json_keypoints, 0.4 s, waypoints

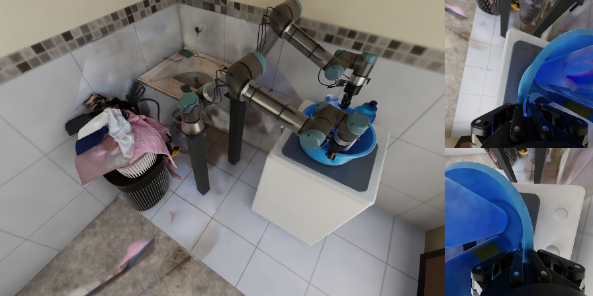R -658 -363 168, -8 21 -97, 33 -92 -23, 8. L -746 -34 162, 9 -26 -96, 32 -91 28, 8. Camera -784 774 1001, 42 -44 -79, -72 -69 0
{"right": {"points": [-648.6, -388.2, 285.0, -662.4, -350.2, 171.2, -653.2, -375.5, 164.9]}, "left": {"points": [-757.5, -1.9, 277.1, -742.0, -46.2, 165.8, -750.8, -21.1, 158.0]}}

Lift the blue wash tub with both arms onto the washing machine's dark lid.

{"right": {"points": [-648.7, -390.2, 283.2, -662.3, -355.8, 168.6, -655.5, -374.4, 164.0]}, "left": {"points": [-759.5, 0.5, 276.2, -745.9, -40.4, 163.7, -752.4, -22.0, 158.1]}}
